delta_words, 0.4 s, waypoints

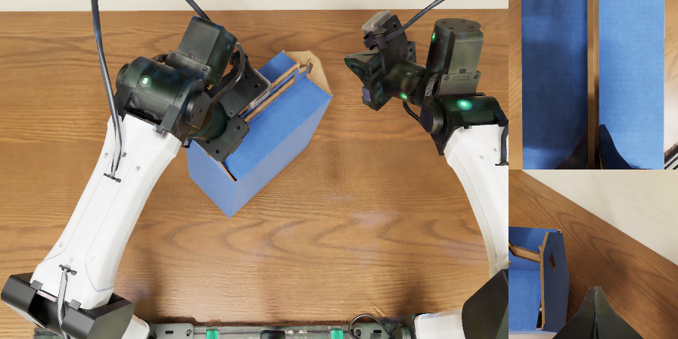R 165 625 405, -61 49 62, 72 1 70, 0. L -42 619 270, 25 94 23, 71 -2 -70, 5. Camera 883, 0 95 32, 100 0 0

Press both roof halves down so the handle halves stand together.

R right 0 L right 1 down 6 away 4 tipaway 1 tipright 1 close 5
